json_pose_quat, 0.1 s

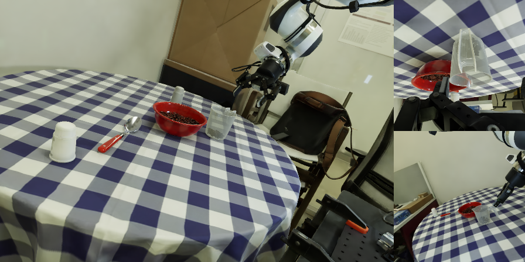R 553 -272 122, -2 69 -73, -100 1 3, 88. Camera 187 495 306, 51 -77 -37, -73 -62 29
{"arm": {"position": [0.553, -0.272, 0.122], "rotation": [0.253, -0.649, 0.664, 0.271], "gripper": 0.088}}

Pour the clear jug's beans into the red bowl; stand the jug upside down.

{"arm": {"position": [0.562, -0.270, 0.121], "rotation": [0.278, -0.650, 0.651, 0.278]}}
